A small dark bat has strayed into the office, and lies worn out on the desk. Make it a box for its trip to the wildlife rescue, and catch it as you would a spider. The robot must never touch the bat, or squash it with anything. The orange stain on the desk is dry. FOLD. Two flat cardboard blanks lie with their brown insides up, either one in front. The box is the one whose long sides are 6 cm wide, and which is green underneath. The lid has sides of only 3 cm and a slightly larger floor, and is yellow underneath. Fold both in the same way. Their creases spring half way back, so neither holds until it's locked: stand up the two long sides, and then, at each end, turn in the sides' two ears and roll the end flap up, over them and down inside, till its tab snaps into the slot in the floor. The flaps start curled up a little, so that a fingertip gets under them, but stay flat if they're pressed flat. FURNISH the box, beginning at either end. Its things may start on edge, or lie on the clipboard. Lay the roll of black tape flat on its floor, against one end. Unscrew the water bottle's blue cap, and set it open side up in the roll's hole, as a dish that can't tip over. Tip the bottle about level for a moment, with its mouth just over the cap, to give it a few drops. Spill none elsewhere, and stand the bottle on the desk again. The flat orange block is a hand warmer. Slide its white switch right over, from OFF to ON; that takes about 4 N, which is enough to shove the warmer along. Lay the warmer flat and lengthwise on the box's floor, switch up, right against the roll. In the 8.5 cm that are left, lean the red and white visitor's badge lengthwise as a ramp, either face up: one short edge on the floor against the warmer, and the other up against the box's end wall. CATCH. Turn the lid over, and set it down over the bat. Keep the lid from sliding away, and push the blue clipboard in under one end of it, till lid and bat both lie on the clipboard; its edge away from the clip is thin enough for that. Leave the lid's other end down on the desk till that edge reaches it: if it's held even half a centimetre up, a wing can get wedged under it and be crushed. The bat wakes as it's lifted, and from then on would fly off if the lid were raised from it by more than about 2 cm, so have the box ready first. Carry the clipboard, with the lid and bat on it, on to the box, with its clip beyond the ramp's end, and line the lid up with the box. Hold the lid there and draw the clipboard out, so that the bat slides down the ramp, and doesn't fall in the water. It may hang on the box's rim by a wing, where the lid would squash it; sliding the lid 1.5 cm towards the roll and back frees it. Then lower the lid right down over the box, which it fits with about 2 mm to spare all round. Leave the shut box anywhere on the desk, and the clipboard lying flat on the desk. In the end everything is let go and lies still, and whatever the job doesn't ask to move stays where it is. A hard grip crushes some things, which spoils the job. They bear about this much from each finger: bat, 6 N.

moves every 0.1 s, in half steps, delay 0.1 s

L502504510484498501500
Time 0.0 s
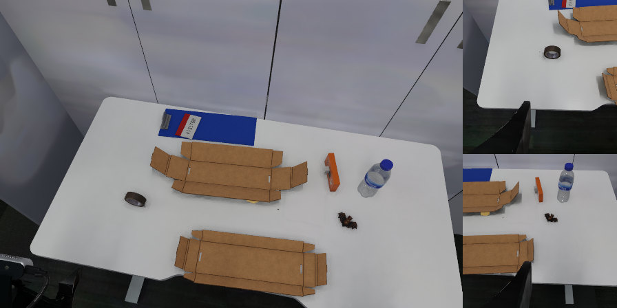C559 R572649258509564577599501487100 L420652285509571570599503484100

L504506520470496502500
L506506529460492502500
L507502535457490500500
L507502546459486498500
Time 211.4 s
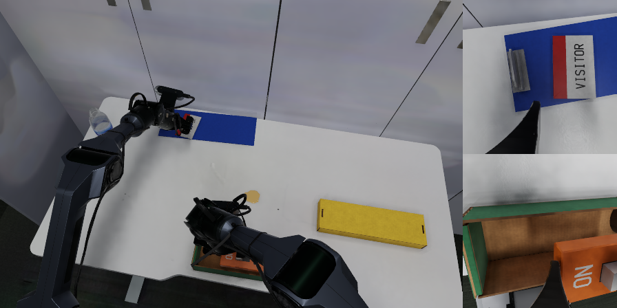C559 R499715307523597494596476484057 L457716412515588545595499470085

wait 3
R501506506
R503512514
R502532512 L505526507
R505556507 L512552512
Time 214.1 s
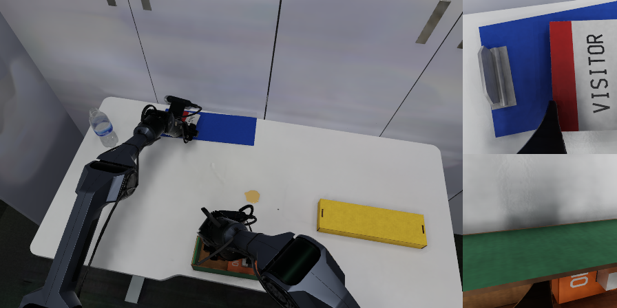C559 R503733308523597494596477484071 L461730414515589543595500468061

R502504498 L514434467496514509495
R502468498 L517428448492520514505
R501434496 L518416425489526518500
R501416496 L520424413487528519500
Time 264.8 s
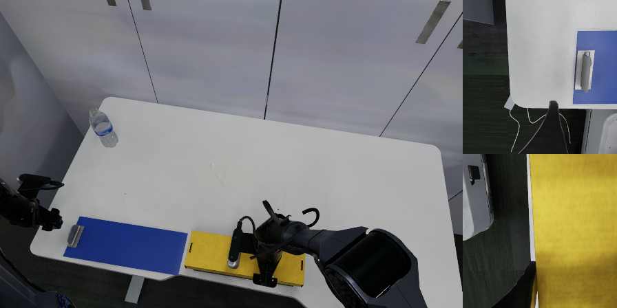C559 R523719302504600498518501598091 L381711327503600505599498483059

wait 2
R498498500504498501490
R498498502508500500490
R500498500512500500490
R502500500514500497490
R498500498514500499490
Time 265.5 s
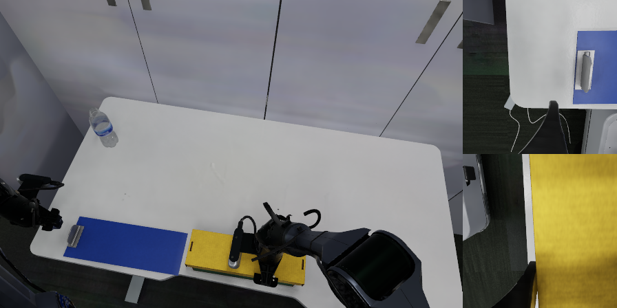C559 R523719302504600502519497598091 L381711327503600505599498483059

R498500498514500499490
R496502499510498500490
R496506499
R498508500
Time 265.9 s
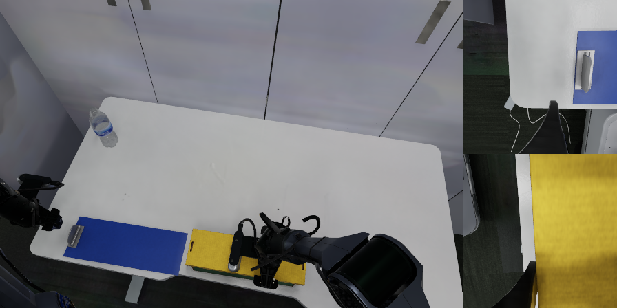C559 R523719303505600509519491598091 L381711327503600505599498483059

R498510498
R500512498
R500516498
R500518498498500500490
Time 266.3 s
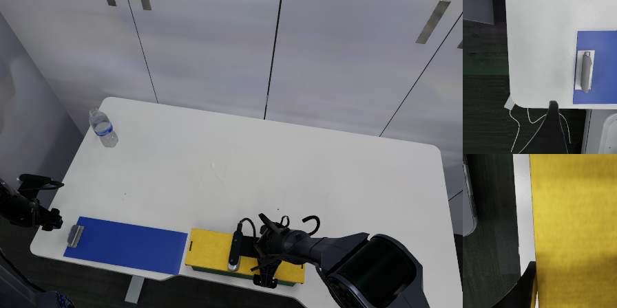C559 R523719303504599510518490598091 L381711327503600505599498483059

R500518498
R500522500496500499490
R500524498
R500526498
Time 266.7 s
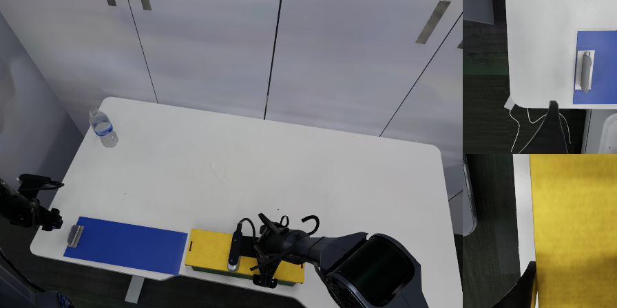C559 R523719304504599509518490598091 L381711327503600505599498483059

R501530496494500501490
R501530496
R501528496
R501528496
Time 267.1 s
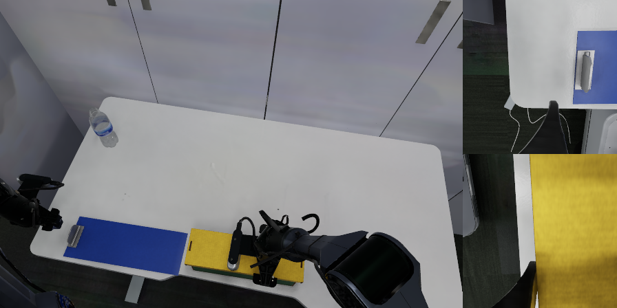C559 R523719304504600508517491598091 L381711327503600505599498483059

R501528496
R501528494
R501528494
R501528496
R501528496
R501528494
R501528494
R501528496
R501528494
R501528494
R501518494
R501508494
R500502492
R500494492
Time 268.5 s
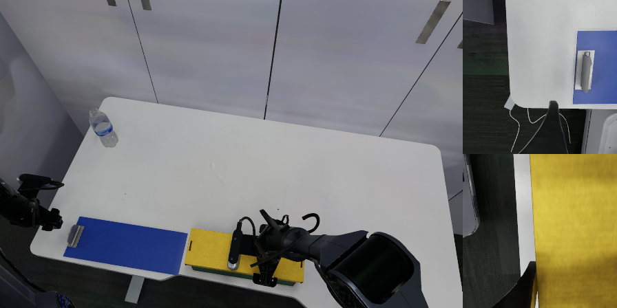C559 R523719304503600508517492598091 L381711327503600505599498483059

R502494489
R502496489
R504500489
R504504489
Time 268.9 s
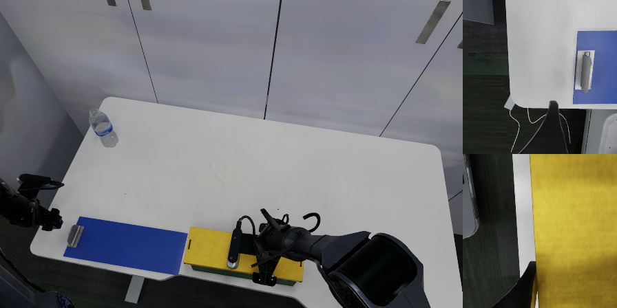C559 R522718304502600508518491598091 L381711327503600505599498483059

R504504489
R504504489
R504504489
R503502493
R499500496
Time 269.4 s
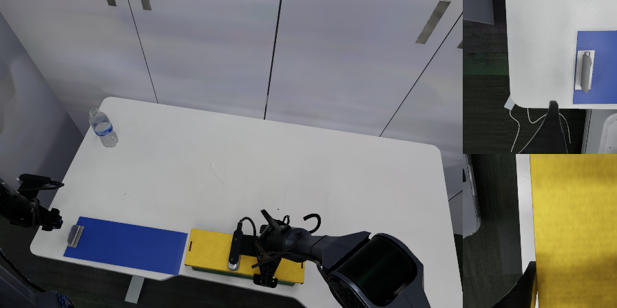C559 R523719303503600507517492598091 L381711327503600505599498483059

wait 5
R500502500
R500506500
R500508502
R500512502
R500512502
R501512504
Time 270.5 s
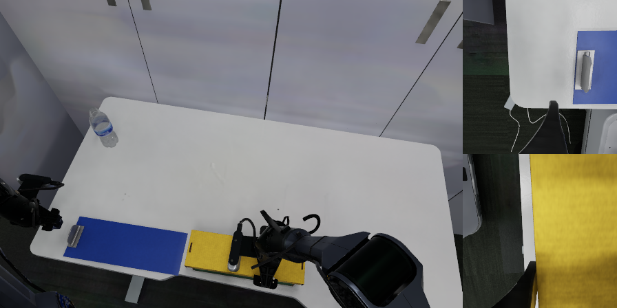C559 R523719302504600507517493598091 L381711327503600505599498483059

R501510504
R501508506
R499510506
R499512506
R499516506
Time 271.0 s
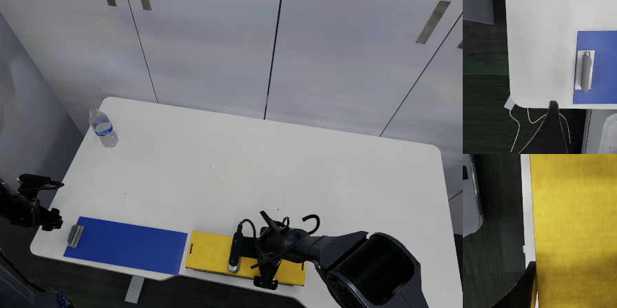C559 R523720302504600506517493598091 L381711327503600505599498483059

R499516506
R499518506
R500516508
R500514508
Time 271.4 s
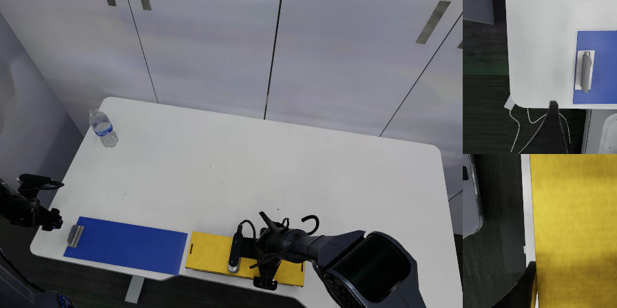C559 R523721302504600506518494598091 L381711327503600505599498483059

R501512508
R501512506
R501512506
R501510506
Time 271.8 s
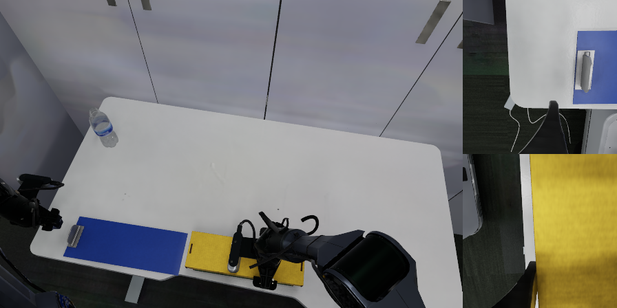C559 R523721302504600506518493598091 L381711327503600505599498483059

R501510504
R498510500
R500508498
R499508496
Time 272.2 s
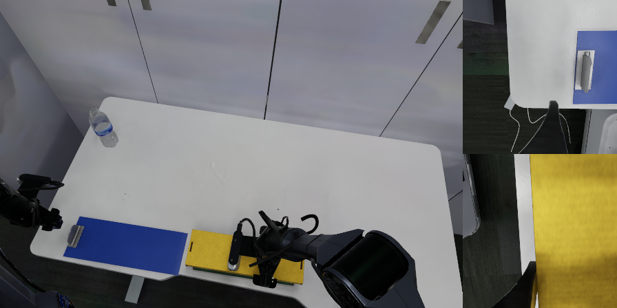C559 R523721303504600507518492598091 L381711327503600505599498483059

R501508496
R501508496
R501508494
R501508494
R501508494
R501508494
R501504494500500500508
R501498496
R501494496
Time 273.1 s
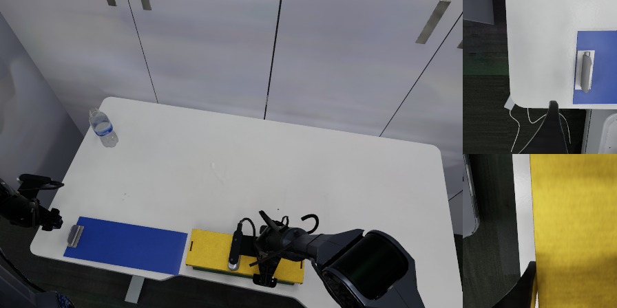C559 R523721304504600508518492598091 L381711327503600505599498483059

R501490496
R501492496
R504492497
R502492498
R502492498
R501492496
R502492498
R502492498
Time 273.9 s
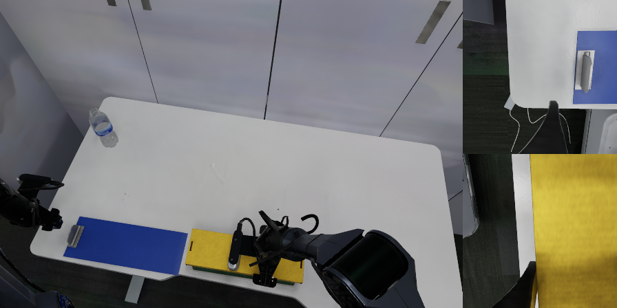C559 R523721304504600508518492598091 L381711327503600505599498483059

R502492500
R502492500
R502494500
hold
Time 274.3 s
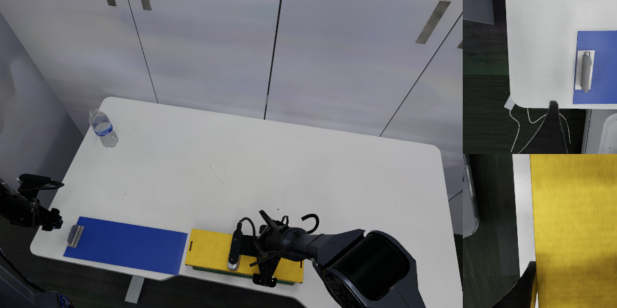C559 R523721304503600508517492598091 L381711327503600505599498483059

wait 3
R500504498
R500508500
R500510500
R500514500
R500516500
R500518500
R498516500
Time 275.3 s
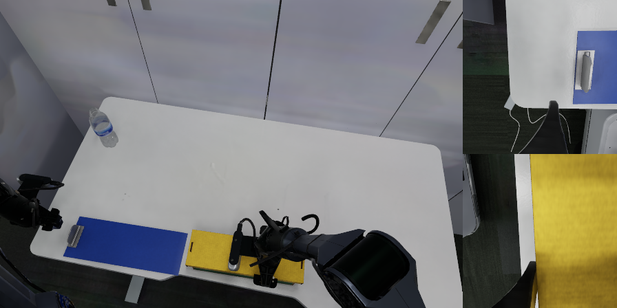C559 R523721303504600507517492598091 L381711327503600505599498483059

R498512502
R498510502
R498508502
R498508502
R498508502
R498508502
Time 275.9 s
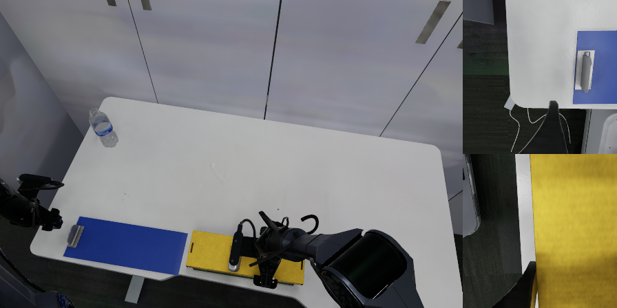C559 R523722303504600507518493598091 L381711327503600505599498483059

R498504502
hold
hold
hold
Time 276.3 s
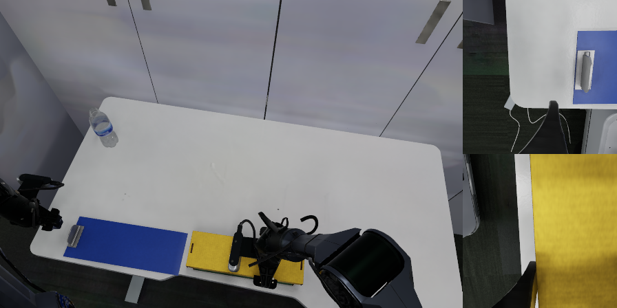C559 R523723303504600507517492598091 L381711327503600505599498483059

R498504502496500501500
R498510502492500501500
R498514502490500500500
R500514500488502500500
R502512498488502500500
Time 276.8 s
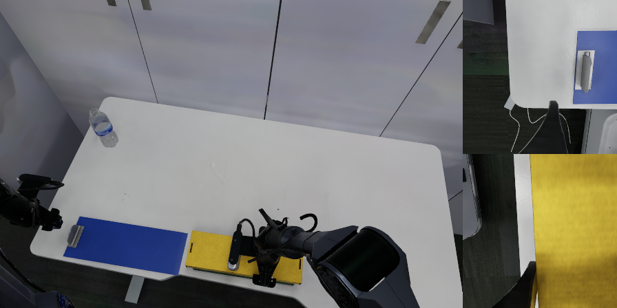C559 R523725304503600505517495598091 L381711327503600505599498483059

R502512498488500500500
R502510498492500500500
R502510498494500499500
R502508498
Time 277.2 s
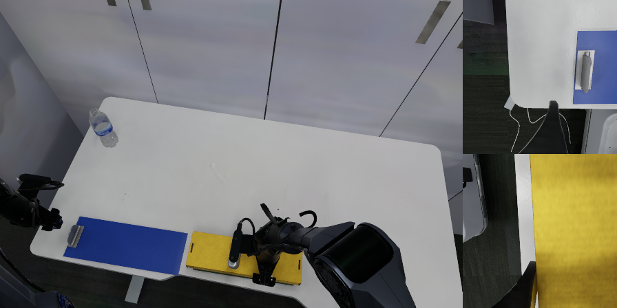C559 R523727304502600500518499598091 L381711327503600505599498483059

R500508498
R500504498
hold
R500504498498500500514
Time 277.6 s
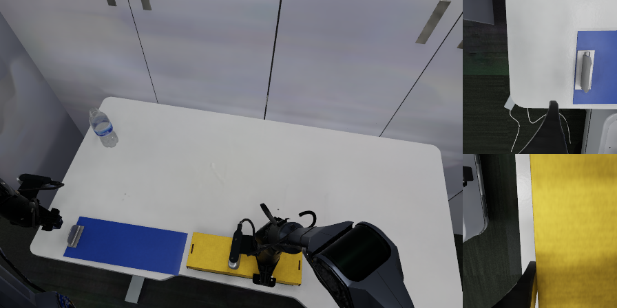C559 R523728304503600500517500598091 L381711327503600505599498483059

R500504498498500500509
R500502498498500500505
hold
hold
